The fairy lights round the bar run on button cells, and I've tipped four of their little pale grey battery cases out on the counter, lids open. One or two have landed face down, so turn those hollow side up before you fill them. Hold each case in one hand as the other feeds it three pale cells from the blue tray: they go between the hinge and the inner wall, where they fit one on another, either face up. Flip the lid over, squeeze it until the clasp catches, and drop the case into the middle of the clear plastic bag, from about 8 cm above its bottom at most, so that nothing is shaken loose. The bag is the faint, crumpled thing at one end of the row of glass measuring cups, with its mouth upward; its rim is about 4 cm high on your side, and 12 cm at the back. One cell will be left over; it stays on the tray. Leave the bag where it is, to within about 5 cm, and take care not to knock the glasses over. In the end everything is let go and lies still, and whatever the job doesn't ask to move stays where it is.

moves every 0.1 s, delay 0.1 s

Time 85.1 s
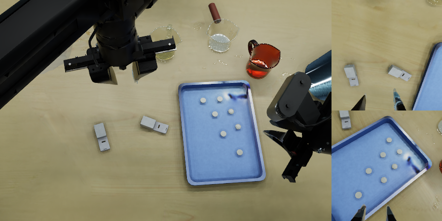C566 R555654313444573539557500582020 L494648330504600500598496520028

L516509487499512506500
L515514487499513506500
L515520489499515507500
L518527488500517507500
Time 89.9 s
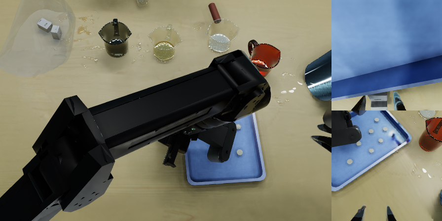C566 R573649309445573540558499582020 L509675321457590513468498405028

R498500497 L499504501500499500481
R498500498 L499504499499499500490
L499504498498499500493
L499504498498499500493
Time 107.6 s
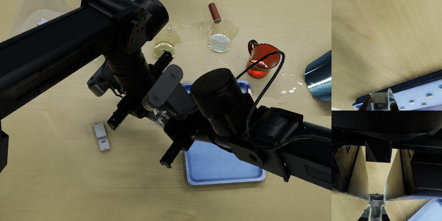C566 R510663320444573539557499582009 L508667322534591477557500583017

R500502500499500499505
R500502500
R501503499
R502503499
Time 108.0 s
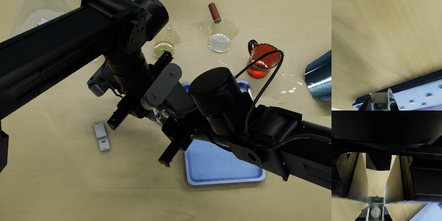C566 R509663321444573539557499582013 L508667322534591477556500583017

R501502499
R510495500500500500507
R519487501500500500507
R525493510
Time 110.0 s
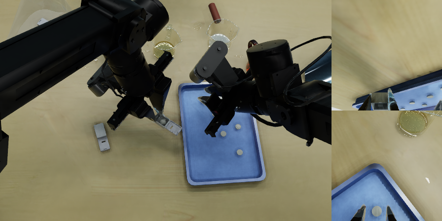C566 R530670336445574539558500582020 L508667322534591477557500582017

R498498500
R498498500
R498498500
R498498500
R498499500
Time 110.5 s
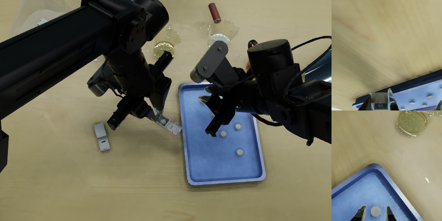C566 R530670336445574539557500582020 L508667322534591477557500582017

hold
hold
hold
hold
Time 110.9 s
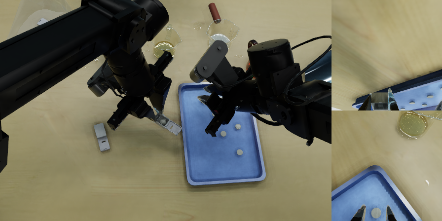C566 R529669336444573539557500582020 L508667322534591477557500582017

R502507499
R504515498
R503518497
R502515498
R500507500
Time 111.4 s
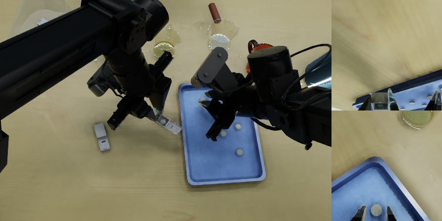C566 R530674335444573538557500582020 L508667322534591477557500582017

R501504500
R502504500500501499487
R502504499499501499487
R501504498499501499493
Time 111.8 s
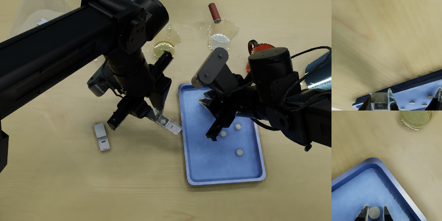C566 R530674336443572540557500582009 L508667322534591477557500582017

R501504498
R502504498
R502504498
R500489497
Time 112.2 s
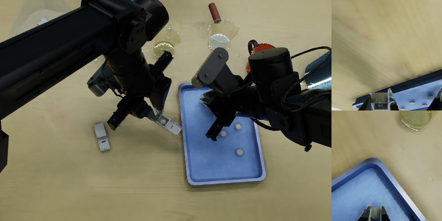C566 R530674336443572540557499582009 L508667322534591477557500582017

R498474495
R487462486
R477458479
R475474474
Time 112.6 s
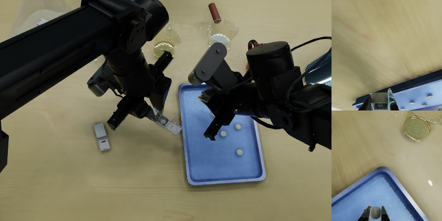C566 R525663331443573539556499583009 L508667322534591477557500582017

R480488479
R485496484
R488496487
R490495491
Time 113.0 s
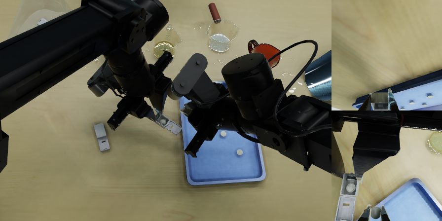C566 R519661323444574538556499583009 L508667322534591477557500582017

R495496496
R496497497
R496497496
R494497495
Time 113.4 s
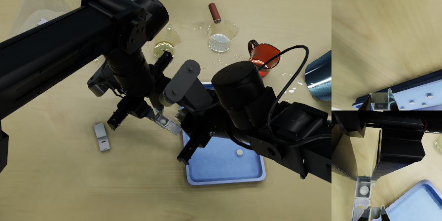C566 R516661320445574538556500583009 L508667322534591477557500582017

R494496497
R494496498
R494496498
R496496499
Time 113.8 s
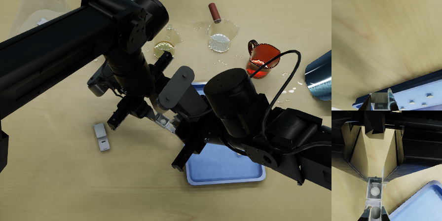C566 R514661318445574538556500583009 L508667322534591477557500582017

R498495501
R499495503
R499495503
R499495503
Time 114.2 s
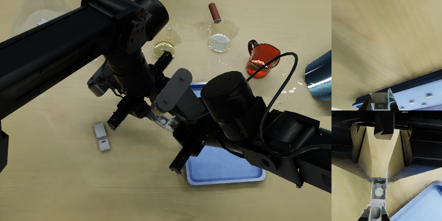C566 R514661317445574538557500582009 L508667322534591477557500582017

R499495503
R499496502
R500497502
R500498501
hold
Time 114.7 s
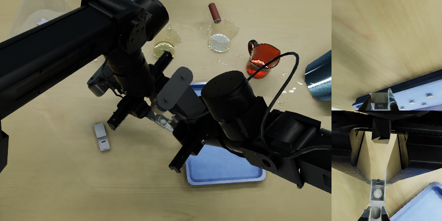C566 R514660318445574539557499582009 L508667322534591477557500582017

hold
R494503505
R488506509
R488509509
R492510506
R496506503
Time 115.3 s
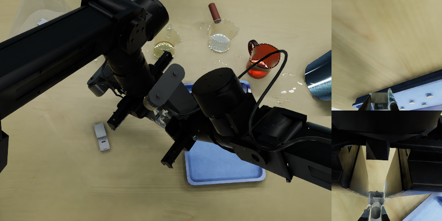C566 R510663320445573539557499582009 L508667322534591477557500582017

R498502501
R499501500500499500505
R499501499500499500505
hold
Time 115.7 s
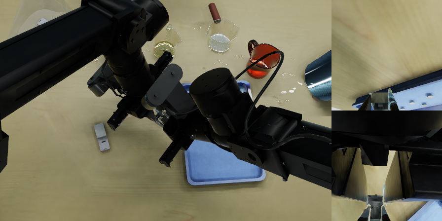C566 R510663321444573540557499582013 L508667322534591477557500582017

hold
hold
hold
R510494498499500500507
R520487496499500500507
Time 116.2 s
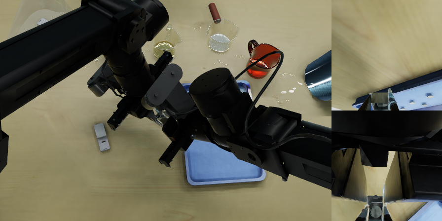C566 R510663320444573539557500582016 L508667322534591477557500582017

R531494501
R535506506
R534513508
R528511507
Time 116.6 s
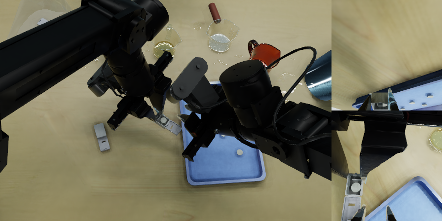C566 R522662324445573540559500581020 L508667322534591477557500582017

R523510506
R519509505
R515507505
R512507503
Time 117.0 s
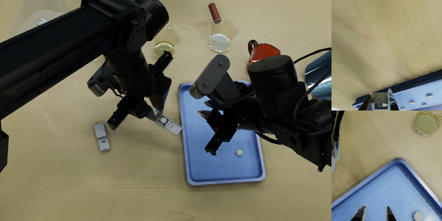C566 R530665327445573539558500581020 L508667322534591477557500582017

R506505501
R505505500
R505505500
R506506500
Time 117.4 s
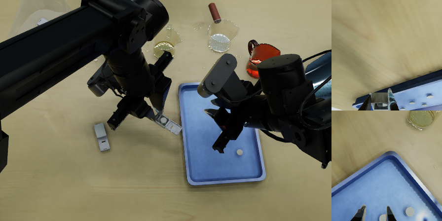C566 R532667328444573539558500582020 L508667322534591477557500582017

R506506500
R506505501
R506505500
R503504499
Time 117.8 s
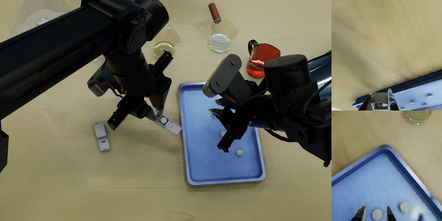C566 R535668329444573539558500582020 L508667322534591477557500582017

R501503498
R500501498
R500501498
R500502498
R500501498
R500501498
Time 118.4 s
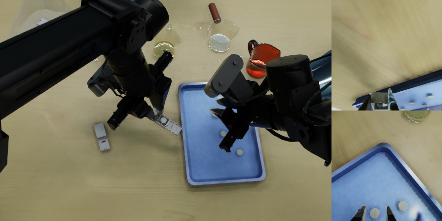C566 R535669329444573539557500582020 L508667322534591477557500582017

hold
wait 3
R502508498
R503515497
R503516499
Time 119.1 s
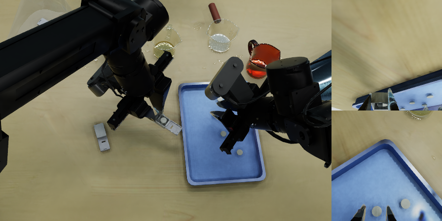C566 R536672327444574538557501582020 L508667322534591477557500583017

R500512502
R499505503
R500503503
R501503502501500498488
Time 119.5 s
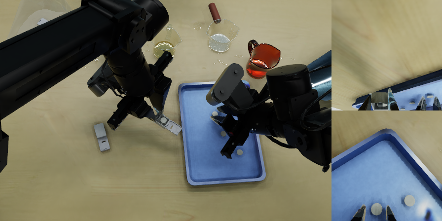C566 R536674328443573538557501582020 L508667322534591477557500583017

R501503502501500498488
R500503500500500499493
R500503499
R500503499
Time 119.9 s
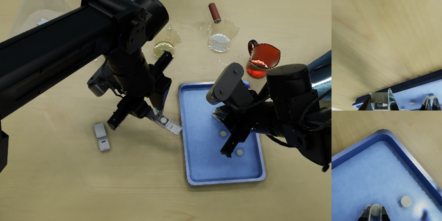C566 R536674329444573540557499582010 L508667322534591477557500583017

R500502499
R500488499
R500474499
R497458499
R494449499
R483468492
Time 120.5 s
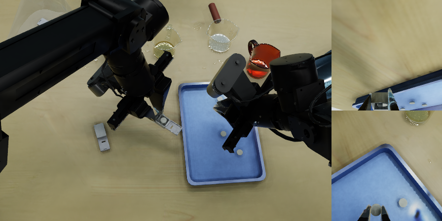C566 R535664328443573539556500583010 L508667322534591477557500583017

R474488487
R472501487498502499500
R476500492500503500500
R479499496501504500500
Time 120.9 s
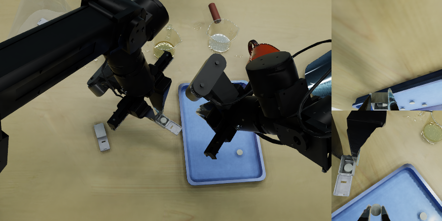C566 R524660322444574536554501584010 L508667322534591477557500583017

R482498498502503501500
R486498499502503501500
R488497501502503501500
R491498501502503500500
